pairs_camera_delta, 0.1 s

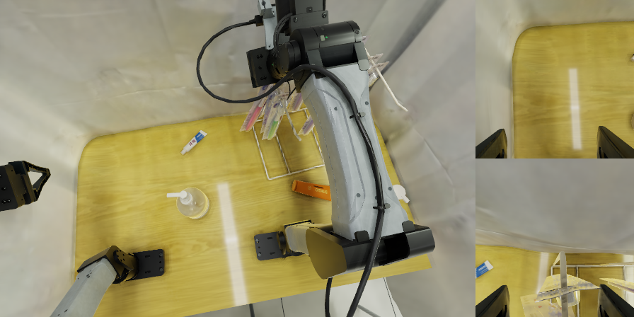R 65 -202 504, -17 -30 94, 96 -25 9, 61. L -382 32 410, -10 -19 98, 99 -15 7, 61. Camera 723, -1 -32 -95

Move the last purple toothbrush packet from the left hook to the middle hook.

R: position x=+3 y=-7 z=-3 rotation rx=+1.5 ry=+0.3 rz=+0.7 grip=-1 | L: position x=+0 y=+0 z=+0 rotation rx=+0.1 ry=-0.1 rz=+0.0 grip=+1
